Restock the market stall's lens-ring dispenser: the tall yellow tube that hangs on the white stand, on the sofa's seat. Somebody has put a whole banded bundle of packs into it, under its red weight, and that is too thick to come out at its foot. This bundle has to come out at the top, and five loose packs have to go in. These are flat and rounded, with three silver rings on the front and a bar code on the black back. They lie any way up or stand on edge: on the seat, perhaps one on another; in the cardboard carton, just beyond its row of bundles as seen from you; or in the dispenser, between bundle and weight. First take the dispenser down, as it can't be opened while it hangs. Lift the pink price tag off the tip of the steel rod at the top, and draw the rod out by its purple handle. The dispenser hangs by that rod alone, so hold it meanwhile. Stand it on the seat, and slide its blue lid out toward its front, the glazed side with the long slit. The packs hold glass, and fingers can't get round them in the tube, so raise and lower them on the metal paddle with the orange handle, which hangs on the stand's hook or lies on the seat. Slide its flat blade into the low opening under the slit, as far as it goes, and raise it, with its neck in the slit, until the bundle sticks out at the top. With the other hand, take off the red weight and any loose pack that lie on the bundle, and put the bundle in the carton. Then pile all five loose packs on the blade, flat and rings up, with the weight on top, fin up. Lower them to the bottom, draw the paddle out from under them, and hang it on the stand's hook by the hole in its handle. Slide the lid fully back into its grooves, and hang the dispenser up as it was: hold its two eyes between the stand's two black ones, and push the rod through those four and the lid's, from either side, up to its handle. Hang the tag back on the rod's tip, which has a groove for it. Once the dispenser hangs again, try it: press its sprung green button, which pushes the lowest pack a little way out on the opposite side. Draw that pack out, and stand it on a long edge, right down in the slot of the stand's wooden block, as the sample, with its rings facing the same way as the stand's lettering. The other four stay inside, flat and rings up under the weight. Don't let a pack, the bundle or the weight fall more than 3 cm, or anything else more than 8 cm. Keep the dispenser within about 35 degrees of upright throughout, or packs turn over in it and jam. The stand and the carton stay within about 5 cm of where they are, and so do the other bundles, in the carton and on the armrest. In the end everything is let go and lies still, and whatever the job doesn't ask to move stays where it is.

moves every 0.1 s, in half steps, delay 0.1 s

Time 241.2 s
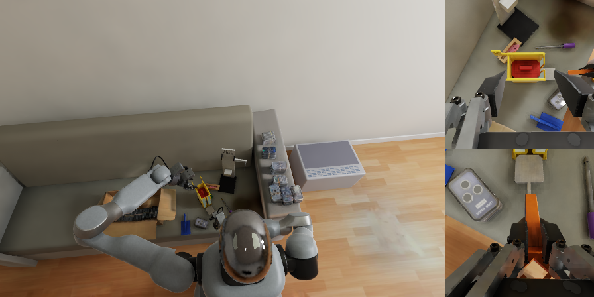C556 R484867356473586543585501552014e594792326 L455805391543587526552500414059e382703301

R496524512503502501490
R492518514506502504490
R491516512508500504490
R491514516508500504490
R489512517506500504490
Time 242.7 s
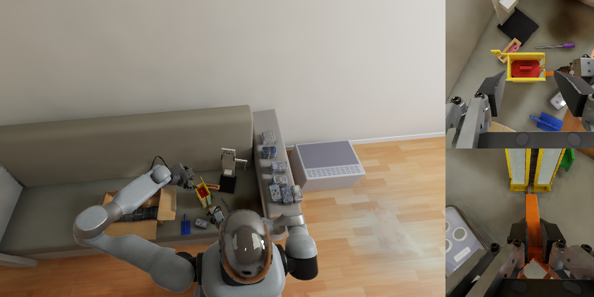C556 R474876372466575556586501551014e587793327 L455805391543587526552500414059e382703301

R496502512
R500500506
hold
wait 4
R501500504502502499490
R502500506503504497490
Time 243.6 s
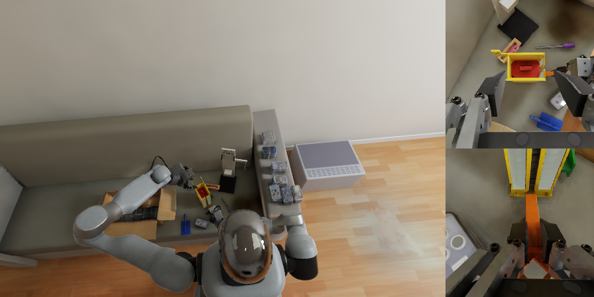C556 R474876374465574557586501551014e586793327 L455805391543587526552500414059e382703301

hold
hold
hold
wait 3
R498496501499502503490
R497494503
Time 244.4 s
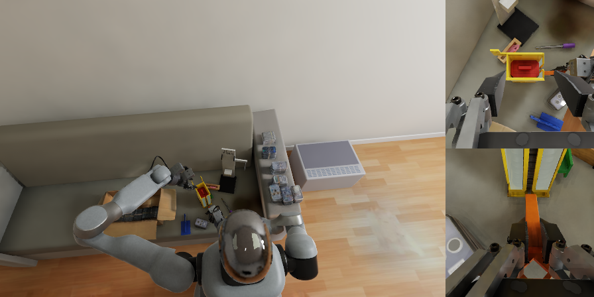C556 R474876374467574558587500550014e585794327 L455805391543587526552500414059e382703301

R497488503
R497484503
R498482505
R500480506
R500478506
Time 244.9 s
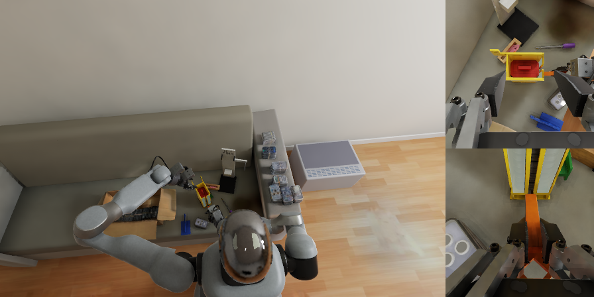C556 R473873374467574558587500550014e585793327 L455805391543587526552500414059e382703301

R500476506
R498482505
R498488505
R499494504
R499494504
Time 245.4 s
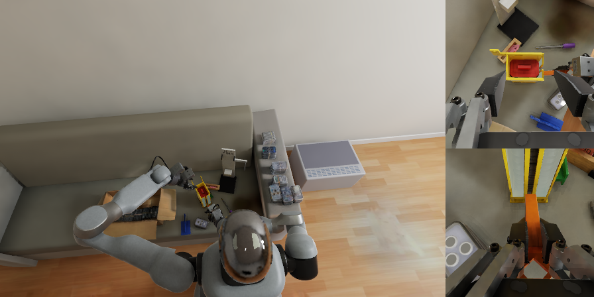C556 R473871374467575558587500550014e586793328 L455805391543587526552500414059e382703301

R499494504
R499494504
R499496504
R501496504
R501498502
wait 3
R501478502
R500456500
R498444501
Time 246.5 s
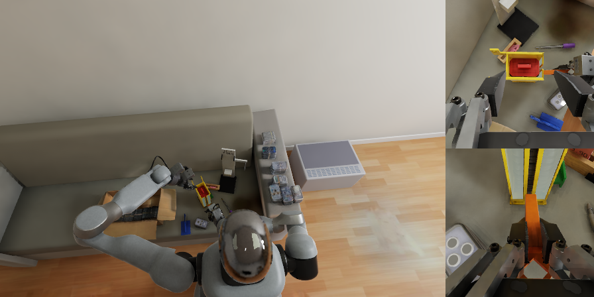C556 R473867375467574558587500549014e587792329 L455805391543587526552500414059e382703301

R496444499
R497444497
R497444497
R497444497
R497446497
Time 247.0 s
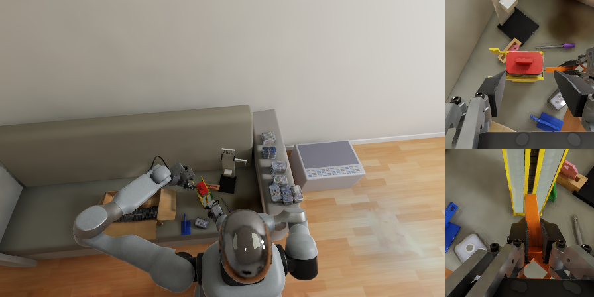C556 R473853375467574558587500549014e589790331 L455805391543587526552500414059e382703301

R497446497
R499446496
R497466497
R497488499
R501502496
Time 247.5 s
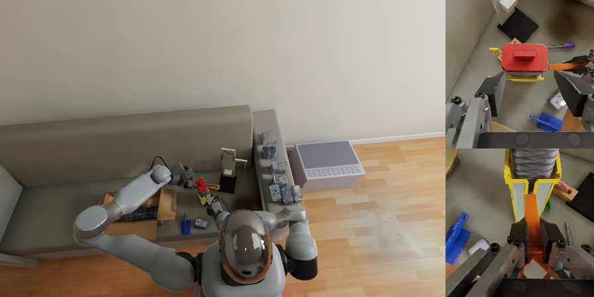C556 R473843375467574559587500549014e589789332 L455805391543587526552500414059e382703302

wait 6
L515522512500502500495
L530546523500504500495
L530554523498504501495
L523550523
L518538519
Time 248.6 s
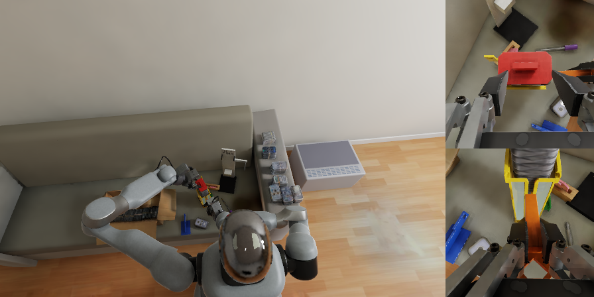C556 R473843375466574558587500549014e589789332 L462815395543587524549500413053e386704310

L513532512
L505516509
L499504504
L498498505500500500460
L499498504500500500460
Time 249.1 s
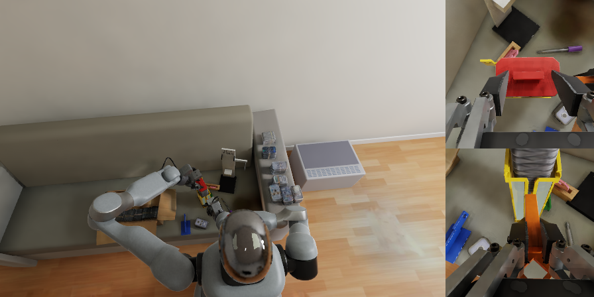C556 R473843375466574558587500550014e589789332 L463819397543587524549500413041e388706315

L501500502500500500460
L500500500500500500468
L500500500500500500468
L500500500500500500468
L500482500
L500464500
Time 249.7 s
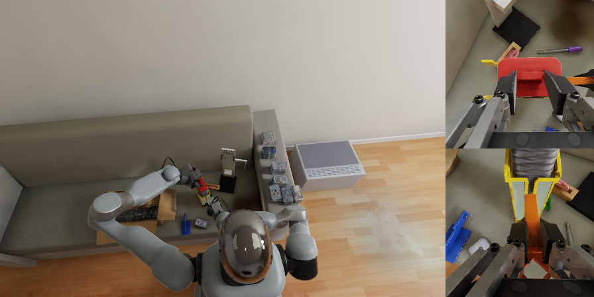C556 R473843374466574558587500550014e589789332 L463818397543587524549500413034e387706314

L450462503499504496490
L399472503494506496490
L369512503493486498490
L383536496492470496490
L430580470491454499490
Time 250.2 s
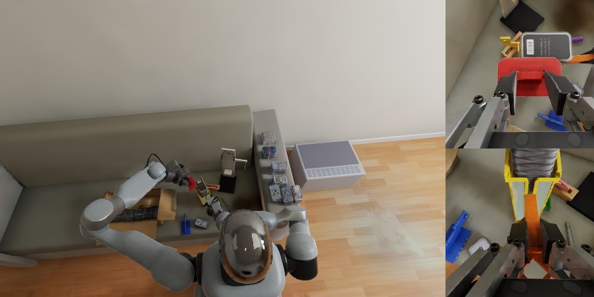C556 R473843374466574558587500550014e589789332 L443815396545586523554494416034e383707306

L467606461494440502490
L502618440491442499490
L505616443491442499490
L510612452496446501490
L513614455499448503490e505570519
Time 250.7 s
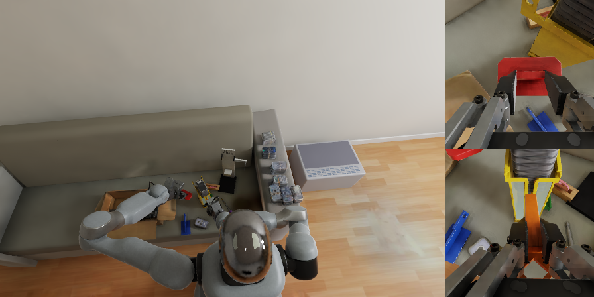C556 R473843374466574558587500550014e589789332 L436844388524588541592493460034e380721302

L522612460501456504490e516578537
L526608467504460505490
L526602473505464507490
L522598477503470508490
L510580486501484504490
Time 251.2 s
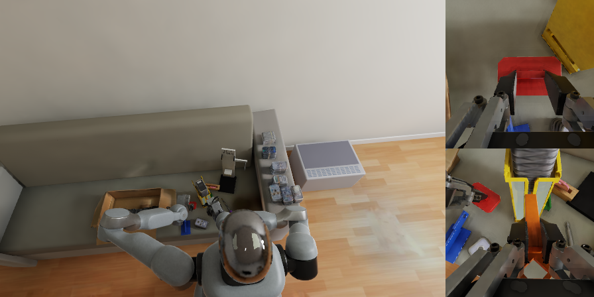C556 R473843374466574558587500550014e589789332 L441871381502587550600499497034e385738312

L500560494e518550508
L491540503e508534499
L499530503
L501514502
L499504503
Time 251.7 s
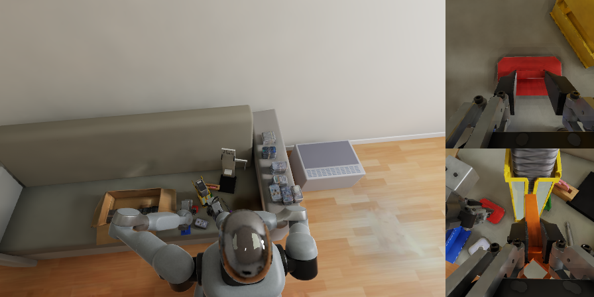C556 R473843374466574558587500550014e589789332 L441881380501587550600500498034e389747316

hold
hold
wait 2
L500500500501500502522
L500500500501498502522
L502500499500500500518
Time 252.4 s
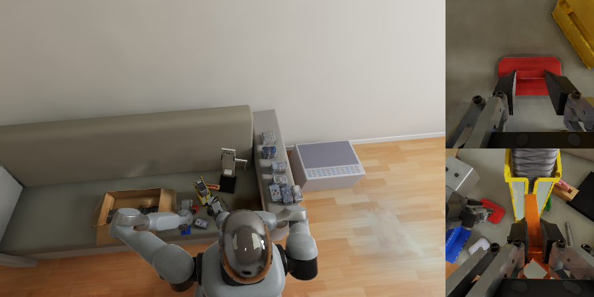C556 R473843374466574558587500550014e589789332 L441881381500586550600501499049e390748316

L501500497500500500505
hold
hold
hold
L500458494500502500500
